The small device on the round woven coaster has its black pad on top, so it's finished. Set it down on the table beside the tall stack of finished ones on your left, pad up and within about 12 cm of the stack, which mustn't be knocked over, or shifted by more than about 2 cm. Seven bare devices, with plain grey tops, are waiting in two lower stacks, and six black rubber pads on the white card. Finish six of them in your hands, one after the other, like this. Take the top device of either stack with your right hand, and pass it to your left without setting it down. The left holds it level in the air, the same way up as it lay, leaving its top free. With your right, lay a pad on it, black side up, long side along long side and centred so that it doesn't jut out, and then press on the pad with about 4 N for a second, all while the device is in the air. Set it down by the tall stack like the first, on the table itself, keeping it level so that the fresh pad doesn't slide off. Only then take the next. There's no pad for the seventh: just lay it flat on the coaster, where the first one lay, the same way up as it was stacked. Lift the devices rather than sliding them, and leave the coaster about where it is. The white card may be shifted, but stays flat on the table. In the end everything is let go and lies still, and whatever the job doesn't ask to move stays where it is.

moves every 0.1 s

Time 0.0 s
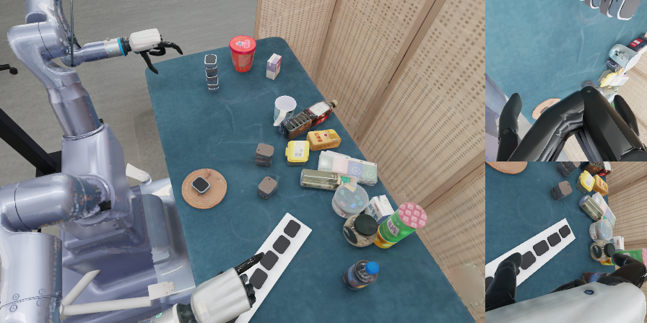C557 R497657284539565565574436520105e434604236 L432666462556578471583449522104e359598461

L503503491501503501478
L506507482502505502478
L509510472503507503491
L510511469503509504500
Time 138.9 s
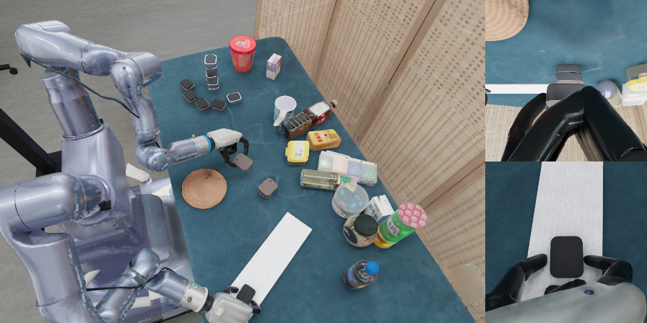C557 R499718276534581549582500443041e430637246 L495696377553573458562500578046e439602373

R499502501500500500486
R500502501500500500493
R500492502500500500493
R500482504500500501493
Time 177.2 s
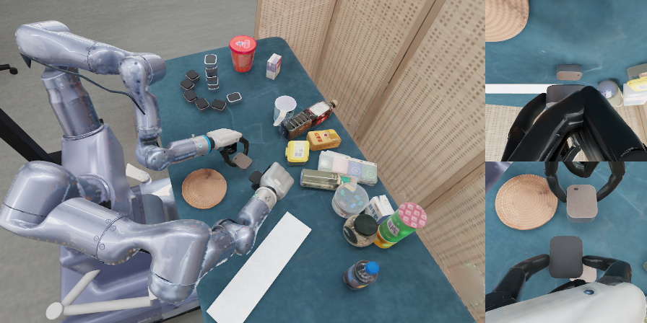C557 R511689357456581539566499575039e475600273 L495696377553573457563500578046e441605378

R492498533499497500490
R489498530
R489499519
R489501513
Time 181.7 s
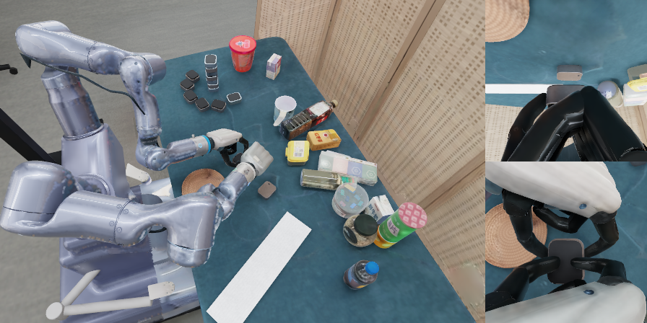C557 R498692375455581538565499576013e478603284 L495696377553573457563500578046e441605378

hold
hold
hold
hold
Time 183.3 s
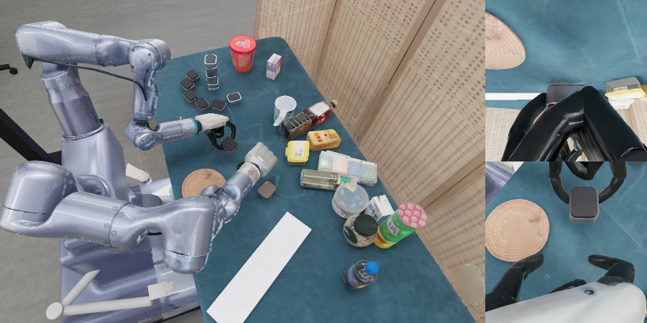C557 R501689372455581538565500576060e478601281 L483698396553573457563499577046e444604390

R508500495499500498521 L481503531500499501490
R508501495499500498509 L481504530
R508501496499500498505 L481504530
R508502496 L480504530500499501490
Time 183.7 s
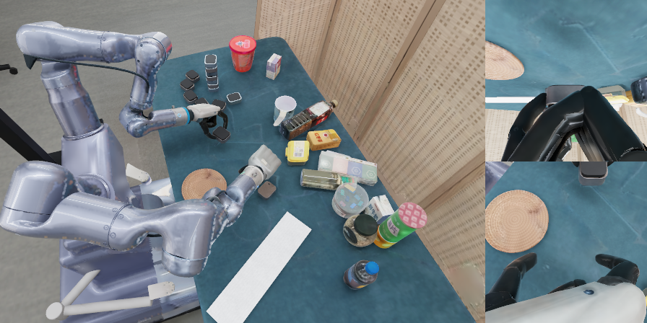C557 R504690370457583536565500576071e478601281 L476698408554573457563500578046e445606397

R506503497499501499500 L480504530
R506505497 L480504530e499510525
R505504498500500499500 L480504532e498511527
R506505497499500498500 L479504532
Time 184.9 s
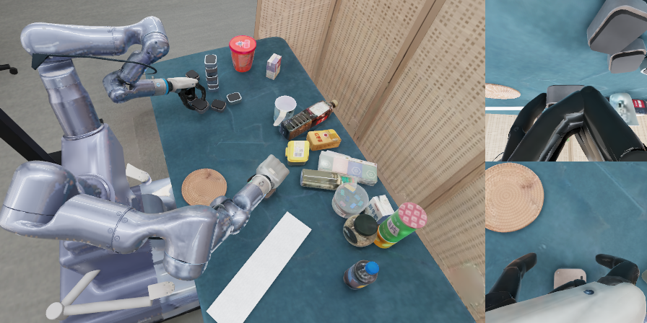C557 R511697365462586533566500575071e477606280 L455701443555573458562499579046e439617423

R505506497 L479504531
R505505498500501499500 L479503530
R505505497499500498500 L479504530
R505505498 L480504532e483503527
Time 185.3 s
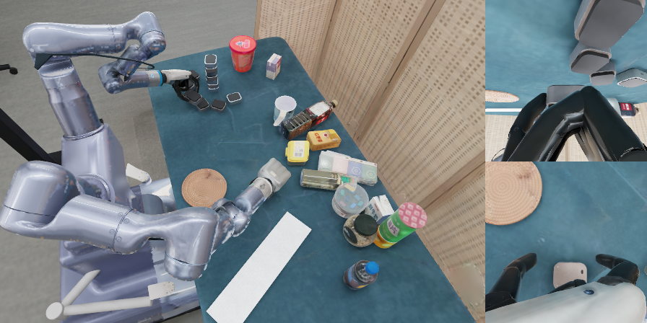C557 R513700363464588532567500575071e477608281 L447702457555573459561499579046e434620432

R506505497499500498500 L479504531e482501527
R505506497 L478504530
R505505498500501499500 L478504530
R505505497 L478504530
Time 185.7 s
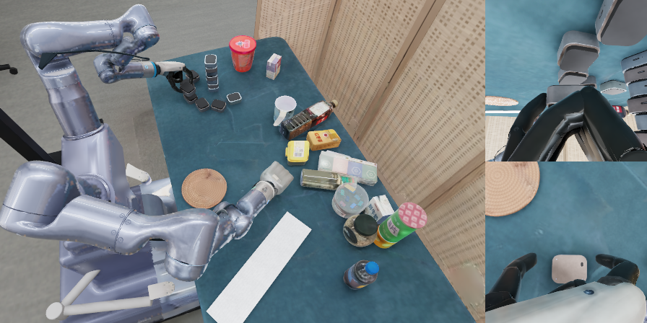C557 R515702362466589531567500574071e477610281 L441702468555573459561499579046e427621440

R505505498499500499500 L480504530500498501490
R505505498 L482504532
R504504498499500498500 L487504534
R504504498 L491504535e486492516
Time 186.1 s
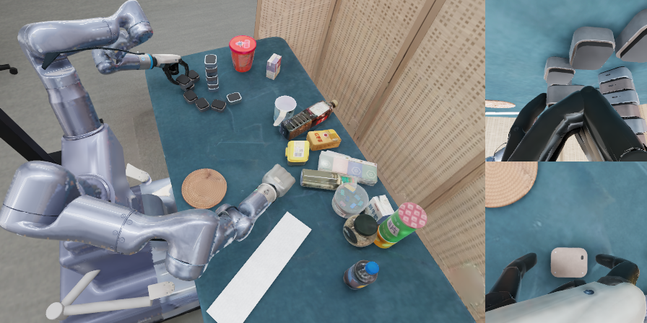C557 R518705360467590529567500574071e477612281 L435703482556572459560499580046e421621447

R504504499 L500504534e490489513
R505504498499500499500 L505504534
R504504499 L513504530500498501490
R504504499499500498500 L515504530500498502490
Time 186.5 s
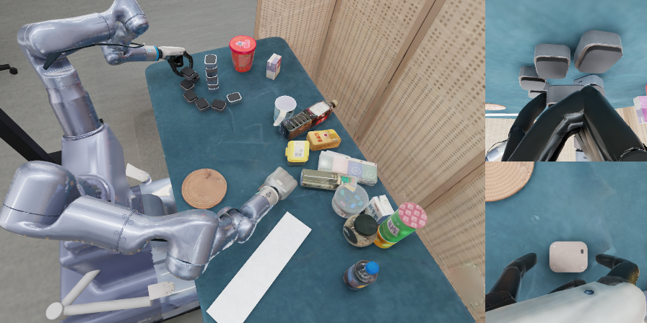C557 R519707359469591528567500574071e477613282 L439704495556573460559499581046e419618450

R503503499 L520503528
R503502500 L520502527
R504502499 L519503526
R502503499500500499500 L520503526
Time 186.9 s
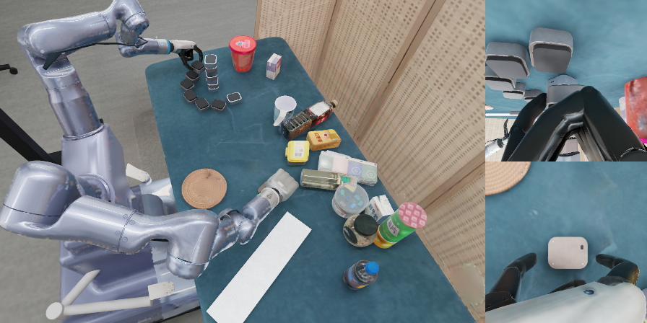C557 R521709358470591528567500574072e476615282 L449705505556573460560499580046e419617450

R502502499 L520506527
R503502500500501499500 L516510525
R503500501 L507509515e492504504
R501499501 L502514509e491508504
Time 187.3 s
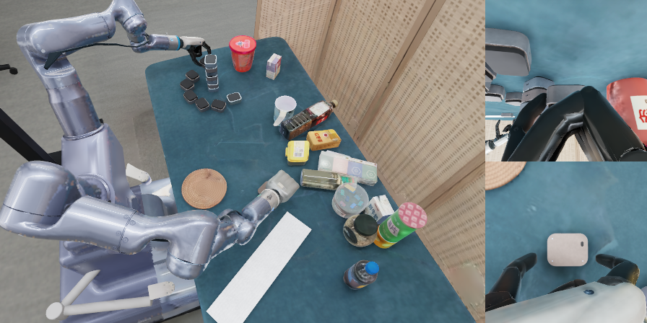C557 R521710357471592527568500573072e476616282 L456707512555573460560499580046e417619451

R501500500 L502517509
R502500500 L502518507
L499511505
R501499501 L497510502
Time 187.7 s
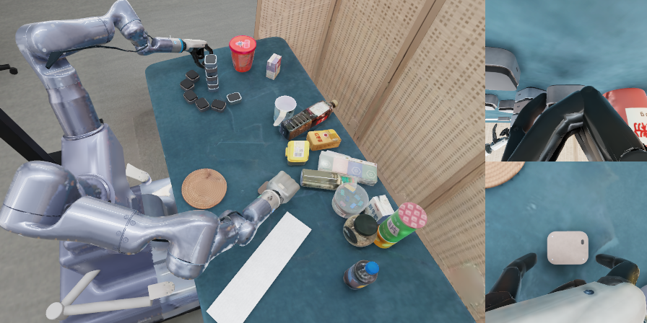C557 R522710357471592527568500573072e476616282 L458712515555573460560499580046e414624451

R501499502 L497511501
R501500501 L496512501
R501500501499499499500 L497510502
L498508501
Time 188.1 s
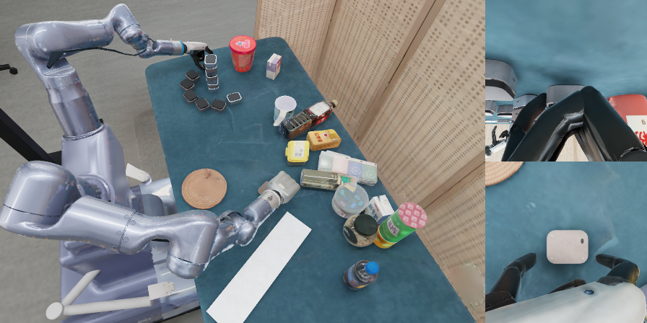C557 R522710357471592526568500574072e476616283 L458715515555573460560499580046e412627451

L497508501
R501500500 L497509501
L496508501
L496506501
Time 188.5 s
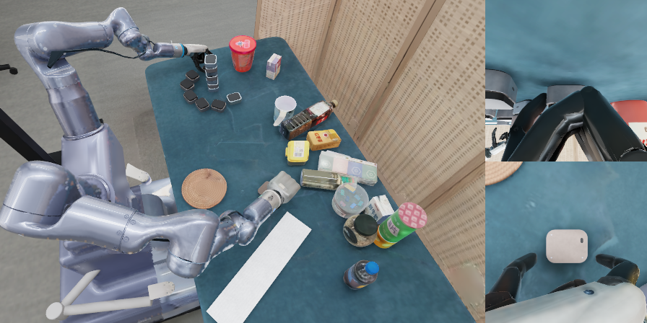C557 R522710357471592526568500574072e476616283 L458717515555573460560499580046e410629451

L497503502
L498502501
L497502501
L497502501
L497502501
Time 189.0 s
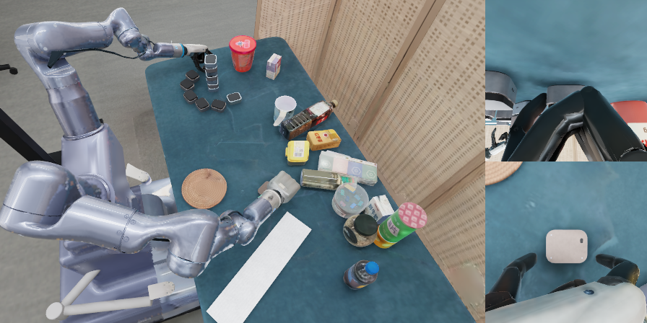C557 R522710357471592526568500574072e476616283 L458718515555573460559499580046e410630451

L498502501
L498501500
hold
hold
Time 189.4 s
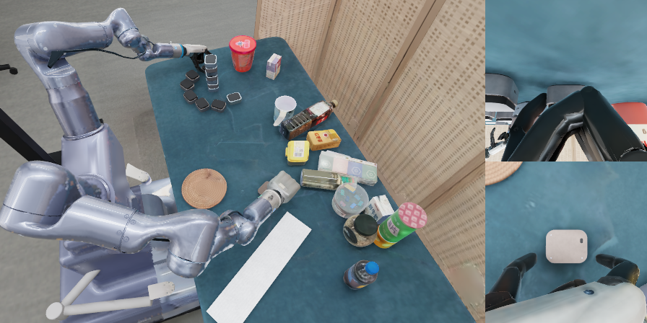C557 R522710357471592526568500574072e476616283 L457718515556573460559500581046e410630451

hold
hold
R496500503 L501501500500499500522
R493499506 L501501500500499500522
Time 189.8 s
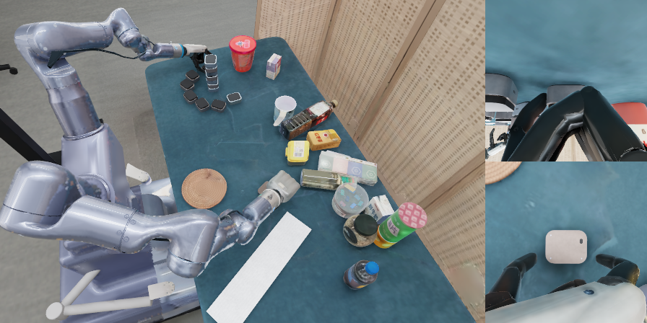C557 R522710357472593526567500574072e476616283 L457718515555573461558499581047e410630450

R492504507 L500492500500500500514
R494510505 L500482500500500500505
R496513502 L502471501
R498512500 L501467499
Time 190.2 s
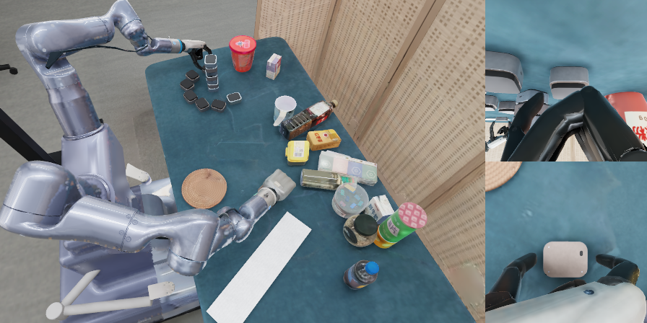C557 R520714360471592526568500574072e476619284 L456711515555573461558500582054e414622451

R500510498 L492471497
R500509499 L485475495
R500507499 L480480494
R499505499 L481481494
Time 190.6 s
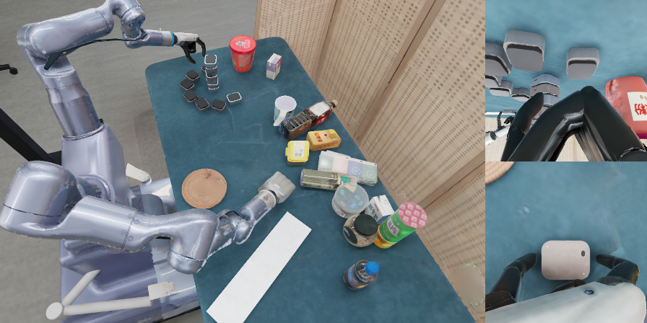C557 R520717360471592526567500574072e475622285 L450702513556573461558500582054e417614452

R500503499500501500460 L483484494
R500502499500501500460 L486486495e494486506
R500501499500501501472 L490490497e494489506
R500500499500500500475 L492492498
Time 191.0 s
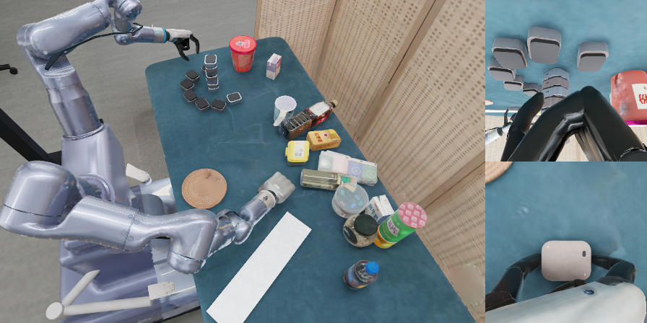C557 R520717360472592527568500573057e475622285 L444697511555573460558500581054e415608454

R499489499500500500475 L495497499
R498479499500500500475 L498498501
R489476500501500500490
R477480501501499501490 L499499502
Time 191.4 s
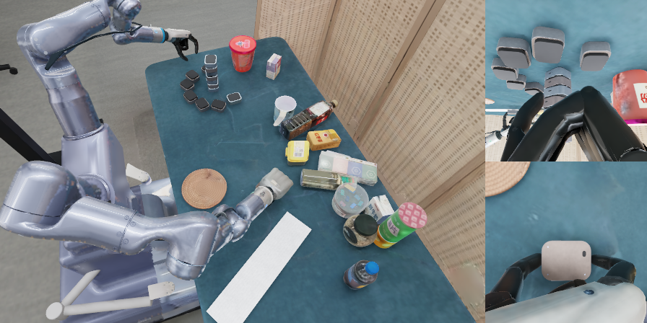C557 R515710360472593525566500575057e476616282 L443696510556573460558500581054e415608455

R468488502501499502490 L499499502
R469492501 L499499502
R467496502501499501490
R467496504
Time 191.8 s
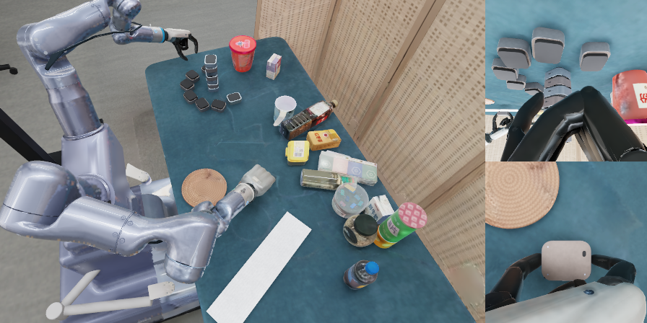C557 R501708361470592525564500577057e476613280 L443696510556573460558500581054e415608455

R467497502500498500490
R466497502
R467496503501498500490
R466497504
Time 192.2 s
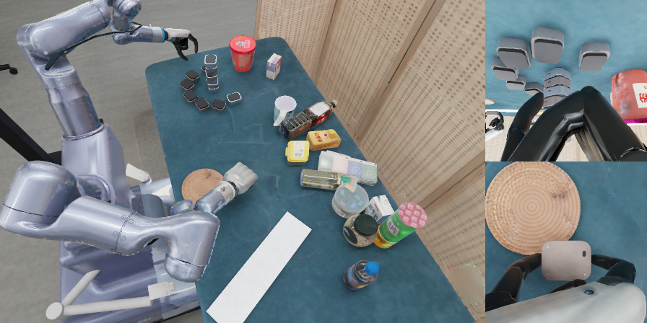C557 R487707362470592524561499579057e476613281 L443696511556573461558500581054e415608455

R464498503500498501490
R464498503
R465498503501498500490
R466499504
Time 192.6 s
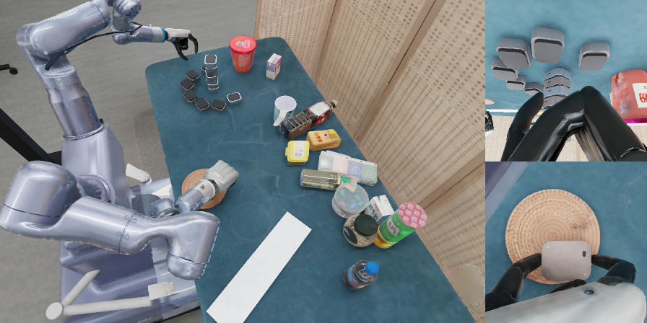C557 R473706363469592523559499581057e476617282 L443696511556573461558500581055e415608455

R479500502500499501490
R483504502
R484508501
R480509502
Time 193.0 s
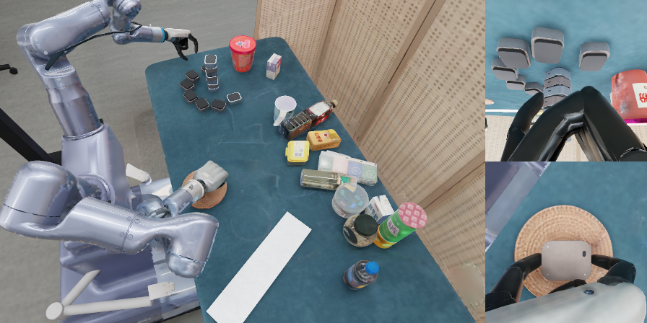C557 R465709364469592522558500581057e475622284 L443696511556573461558500581055e415608455

R490504501
R497506500
R500508500
R499509500
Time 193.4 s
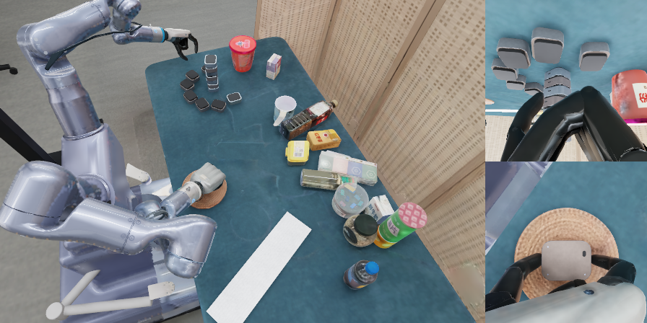C557 R464711364469592523558500581057e473625284 L443696511556573461558500581055e415608455

R498508500
R499507500
R499506500
R500506500
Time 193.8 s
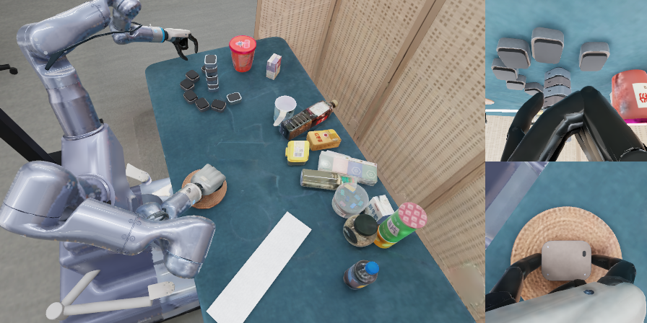C557 R464714364469592523558500581057e473627284 L443696511556573461558500581055e415608455

R499506500
R499504500
hold
hold
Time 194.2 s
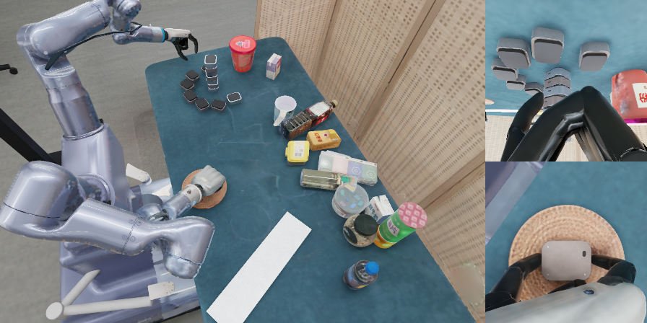C557 R464716364468592523558500581057e472628285 L443696511556573461558500581055e415608455

hold
hold
R500500500500499500525
R500501500500499500525
R501491500500500500519
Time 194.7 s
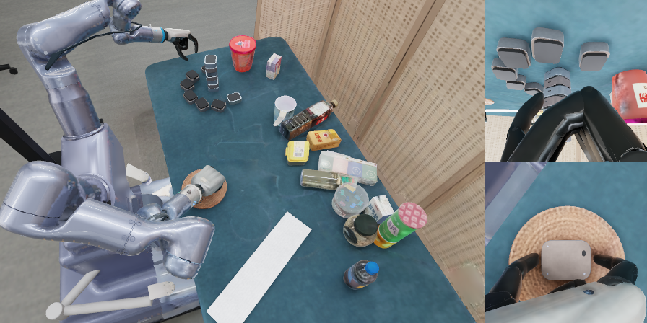C557 R463715364468592522558500582067e473627284 L443696511556573461558500581055e415608455

R501481499500500500506
R507473498
R512471495
R520476491
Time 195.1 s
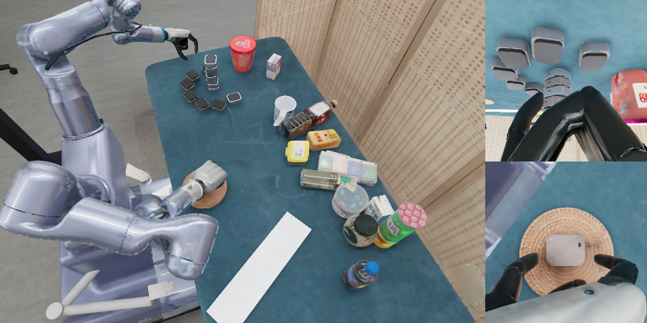C557 R466705363468592523558500582068e475619282 L443696511556573461558500581055e415608455

R524482488
R517491491
R514493493
R514494493
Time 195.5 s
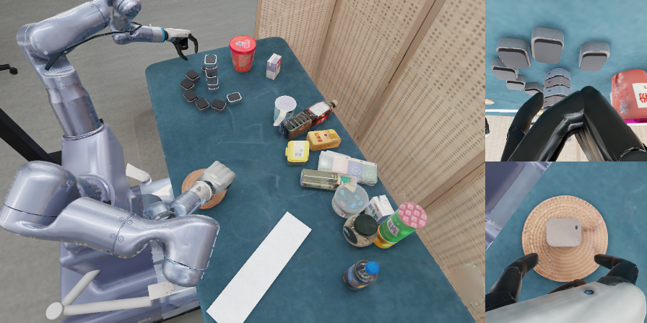C557 R473701359467592523558500582068e476611278 L443696511556573461558500581055e415608455

R520494491
R510497495
R508498496
R508497496
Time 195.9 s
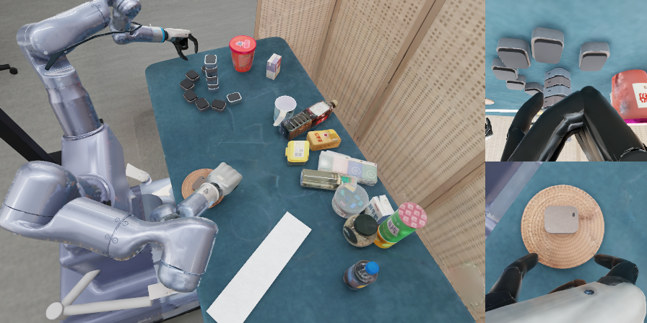C557 R478700357468592523558500582068e476607276 L443696511556573461558500581055e415608455

R510497495
R508498495
R506498497
R506498497
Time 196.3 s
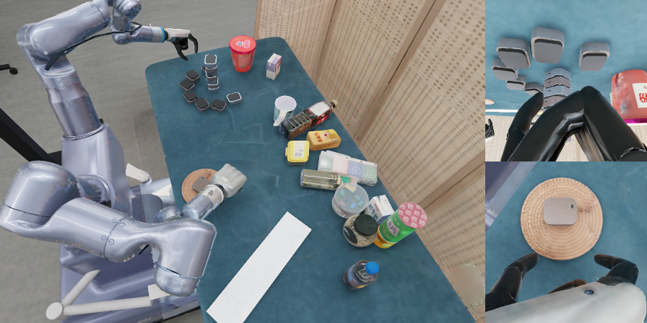C557 R480699356468592523558500582068e476605275 L443696511556573461558500581055e415608455

R506498497
R507498496
R505499498
R502499499
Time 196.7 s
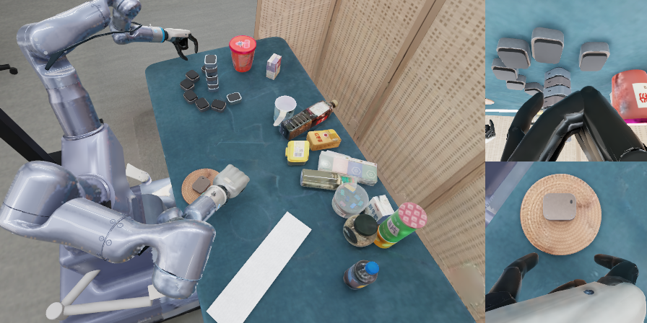C557 R482698355468592523558500582068e475603274 L443696511556573461558500581055e415608455

hold
hold
hold
hold
